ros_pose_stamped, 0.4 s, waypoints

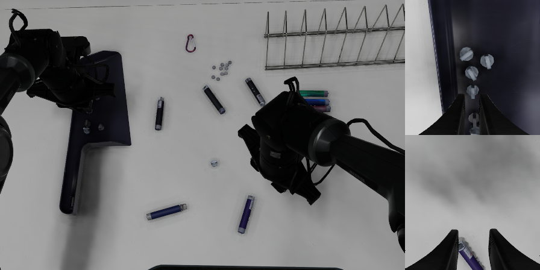R 279 -75 68, 0 -2 -100, -73 -68 2, 26. L 440 296 36, 8 -1 -100, -1 -100 1, 13. Camera 0 -18 863, 41 8 -91, 3 -100 -8
right_pose: {position: {x: 0.2792, y: -0.0750, z: 0.0681}, orientation: {x: 0.917, y: -0.398, z: 0.002, w: 0.009}}
right_gripper: {position: 0.0263}
left_pose: {position: {x: 0.4398, y: 0.2958, z: 0.0361}, orientation: {x: 0.999, y: -0.006, z: 0.040, w: 0.003}}
left_gripper: {position: 0.0126}

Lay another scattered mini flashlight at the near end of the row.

right_pose: {position: {x: 0.2191, y: -0.0172, z: 0.0608}, orientation: {x: 0.989, y: -0.145, z: -0.003, w: 0.008}}
right_gripper: {position: 0.0268}
left_pose: {position: {x: 0.4396, y: 0.2965, z: 0.0579}, orientation: {x: 0.999, y: -0.006, z: 0.041, w: 0.004}}
left_gripper: {position: 0.0297}
